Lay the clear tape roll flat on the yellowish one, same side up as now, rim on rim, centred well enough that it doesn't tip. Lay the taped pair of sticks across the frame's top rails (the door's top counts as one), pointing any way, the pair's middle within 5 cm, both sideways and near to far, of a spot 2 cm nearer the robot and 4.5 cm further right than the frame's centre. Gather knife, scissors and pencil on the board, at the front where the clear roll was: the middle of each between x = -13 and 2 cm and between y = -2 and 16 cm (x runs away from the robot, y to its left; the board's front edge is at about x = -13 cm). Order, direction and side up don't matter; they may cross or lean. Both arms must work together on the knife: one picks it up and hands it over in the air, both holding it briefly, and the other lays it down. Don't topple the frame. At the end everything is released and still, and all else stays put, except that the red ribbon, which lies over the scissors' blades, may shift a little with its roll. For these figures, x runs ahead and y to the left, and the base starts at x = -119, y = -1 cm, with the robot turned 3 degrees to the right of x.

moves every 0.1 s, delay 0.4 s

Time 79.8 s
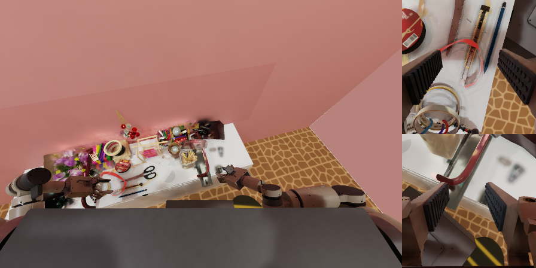C558 R526682304464582545578500563040e619622261 L380696292537592515548495412059e382634225 E500558

L488500512498518516500
L487501512499518516500
L484501513500519516500
L481501514500519517500
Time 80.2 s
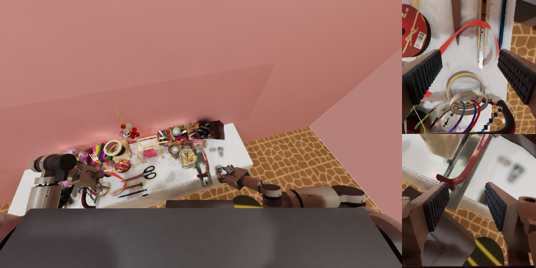C558 R526682304464582545578500563040e619622261 L375697297514599501523498403059e378634236 E500558

L479500514501518516500
L477500514502518515500
L480501511502515512500
L484500508502511509500e494499493
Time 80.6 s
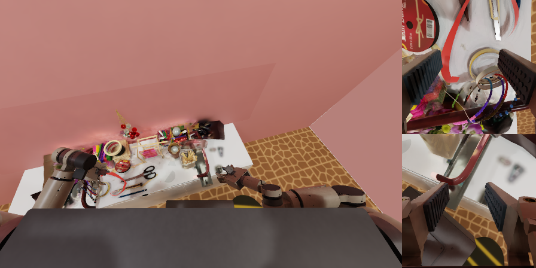C558 R526682304464582545578500563040e619622261 L368697303488599500494500400059e374633240 E500558

L489500505502507507500e499500494
L495501502501504504500
L498501501
hold
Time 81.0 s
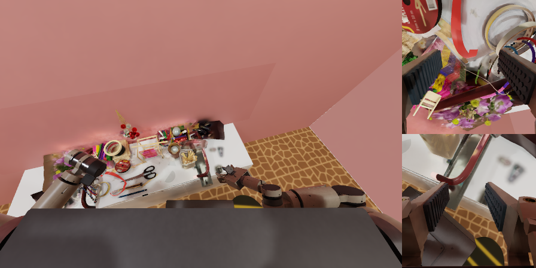C558 R526682304464582545578500563040e619622261 L359697310469594510470500405059e368632241 E500558

hold
hold
L499503500499504498495
L498506500499507496495
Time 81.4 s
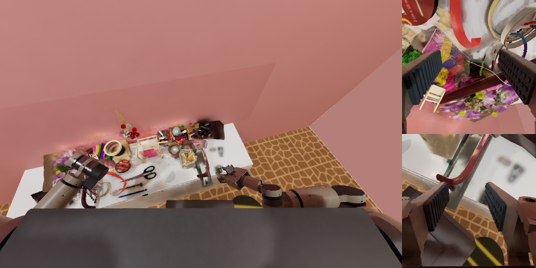C558 R526682304464582545578500563040e619622261 L357697311464592513465500406059e367632239 E500558

L496507500498509496492
L497509500497511495492
L496509500497512495492
L495509500497512495494
L495511500497510496500
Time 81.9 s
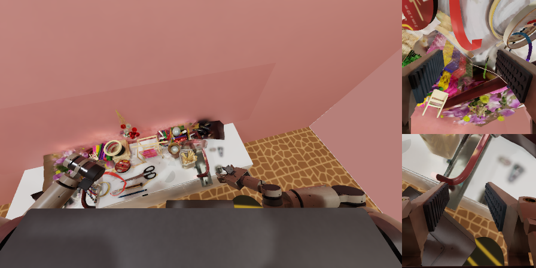C558 R526682304464582545578500563040e619622261 L357698311469594515457500410055e364631238 E500558

L496512500497509496500
L498513500498505497500
L498515500499502500500
L501511502
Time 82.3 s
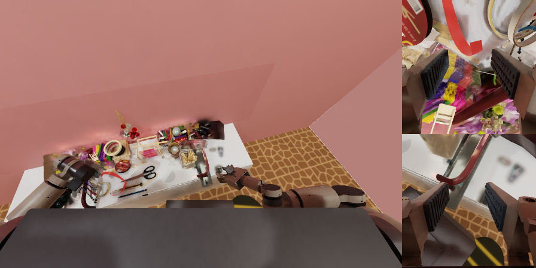C558 R526682304464582545578500563040e619622261 L355703311480597515441500419046e357627237 E500558

L503506505
L504499506
L504493506
L504492507
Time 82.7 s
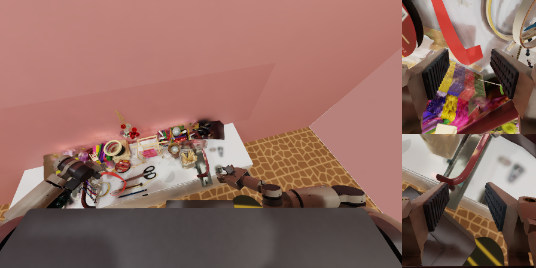C558 R526682304464582545578500563040e619622261 L355709312483598513436500423045e355626238 E500558

L504492507
L504493506
L504494506
L502497504500500500495
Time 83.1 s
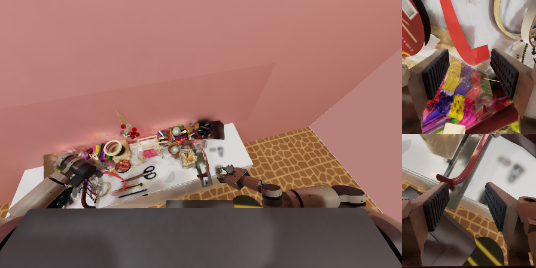C558 R526682304464582545578500563040e619622261 L356708314483598513435499424045e356626241 E500558

L501499501500500500495
L500500499500500500492
L500500500500499499492
L500500500500499500492
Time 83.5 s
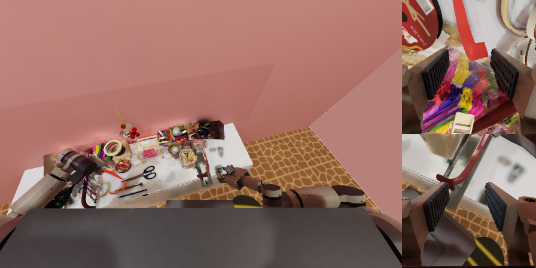C558 R526682304464582545578500563040e619622261 L358705317483598513435499424044e356626243 E500558

L500500500500500500492
L501501499500500499492
L499500500500500500492
L500500500500500500492
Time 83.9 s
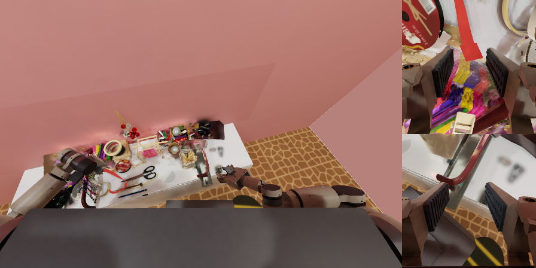C558 R526682304464582545578500563040e619622261 L358704317484598513436500423034e356626244 E500558

L500500500500500500492
L500500500500500500495
L500500500500500500495
L500501500500500500506
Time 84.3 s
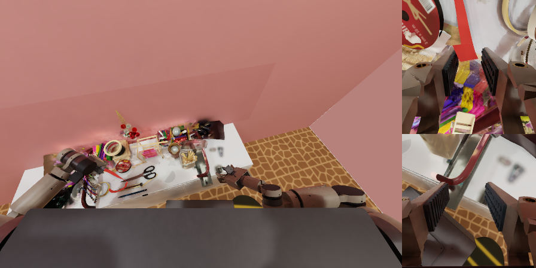C558 R526682304464582545578500563040e619622261 L358705317484598513436500423025e356626244 E500558

hold
hold
hold
L502497497499497501500
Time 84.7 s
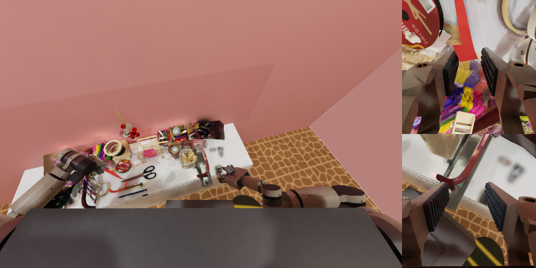C558 R526682304464582545578500563040e619622261 L358705317484598513436500424025e356626244 E500558

L504494495498494501500
L506495495497491501500
L507497493496488502500
L509498493495487502500
L509498493495488502500
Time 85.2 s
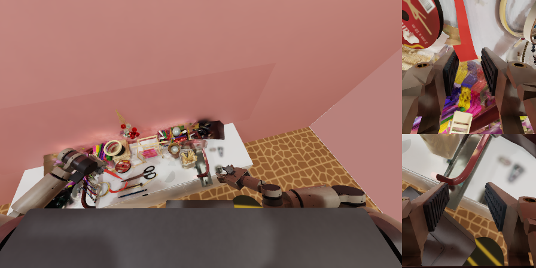C558 R526682304464582545578500563040e619622261 L358704316482598512438498421025e357627244 E500558

L508498495496488501500
L508499494496488501500
L508499495496488501500
L508500495495488500500
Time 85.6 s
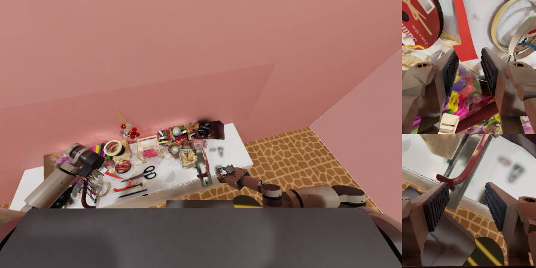C558 R526682304464582545578500563040e619622261 L361702312478598501454490412025e364628249 E500558

L509500495495488500500
L508499495495487501500
L508499496496487500500
L508500496496488499500
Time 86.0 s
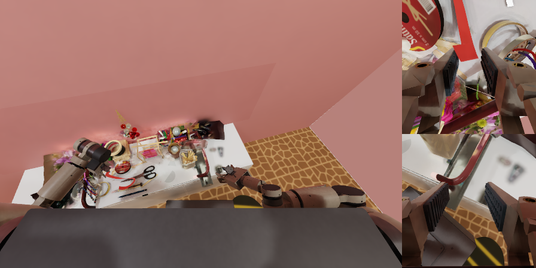C558 R526682304464582545578500563040e619622261 L364702309477597490472483406025e370629255 E500558

L508501496495488500500
L508500497495488500500
L508500497495488499500
L508501497496487498500
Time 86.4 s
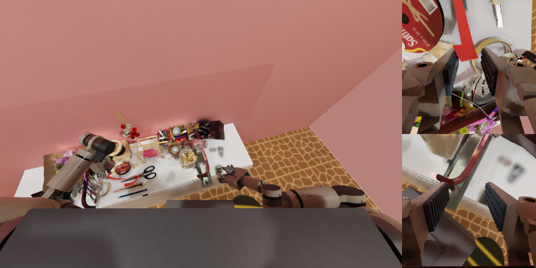C558 R526682304464582545578500563040e619622261 L368702307480595478491476403025e376628261 E500558

L507502497496488498500
L507502498495489499500
L505501499497492499500
L503500500499495499500
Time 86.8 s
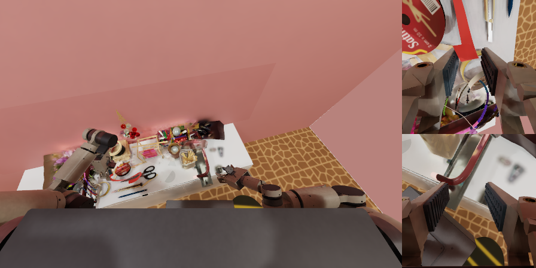C558 R526682304464582545578500563040e619622261 L371702305486593467509468406025e379626267 E500558

L501500499499497500500
hold
hold
hold
